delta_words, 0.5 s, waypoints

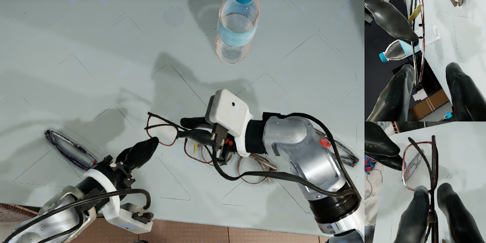R 6 717 203, -91 37 21, 27 13 96, 7. L -53 711 171, 63 38 68, -50 87 -3, 30. Camera 847, 0 96 29, 100 0 0

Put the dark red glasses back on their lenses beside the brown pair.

R left 4 down 19 near 1 tipnear 3 cw 11 tipright 11 close 7 L left 34 up 29 near 41 cw 1 tipright 1 open 1
